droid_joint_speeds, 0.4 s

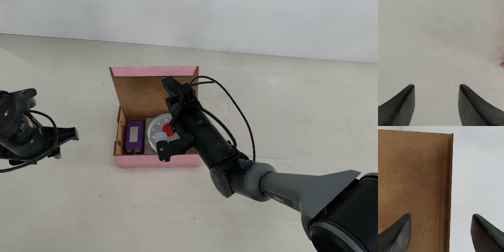R joints 44 114 -56 9 -52 -95, 408 56 194, 80 59 -5, 4 4 100, 55. L joints -5 81 -51 5 57 -28, 264 295 144, 14 7 -99, 36 -93 -1, 39. Camera 21 -21 713, 51 5 -86, 9 -100 0

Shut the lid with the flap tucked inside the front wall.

[-0.08, -0.20, -0.36, -0.13, 1.11, 0.42, 0.29, 0.00, 0.00, 0.00, 0.00, 0.00, 0.00, 0.60]
